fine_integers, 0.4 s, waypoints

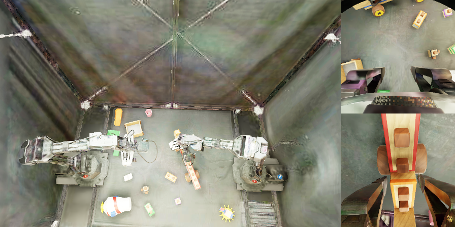R 158 -56 71, 21 5 -98, -35 94 -3, 44. L 47 186 208, 2 -29 -96, -100 -5 -1, 51. Camera -219 11 1244, 44 0 -90, 3 -100 2
15809,-5626,7140,-5301,28771,152,4395,4681,18565,20760,21201,-20255,3223,5092

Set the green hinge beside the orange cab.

15257,-5689,9695,-5309,28770,197,4464,592,15432,19096,18887,-22226,2780,5212
